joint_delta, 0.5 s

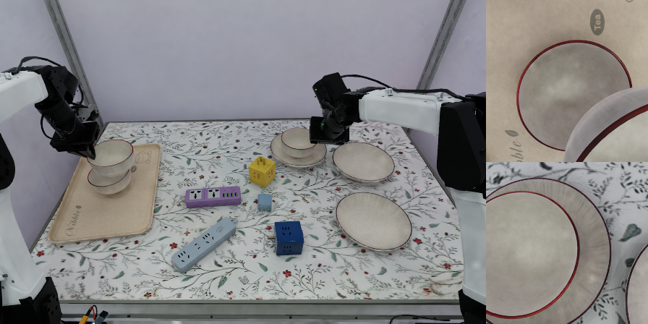R joints 26 122 101 -35 12 25, 503 -192 117, 58 5 -81, -2 -100 -8, 44. L joints 7 109 98 -68 5 3, 402 434 148, 20 -6 -98, 4 -100 7, 4. Camera -199 12 654, 75 3 -66, 1 -100 -2

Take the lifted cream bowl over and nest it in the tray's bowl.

R494510491533491489499 L541532525510505507496
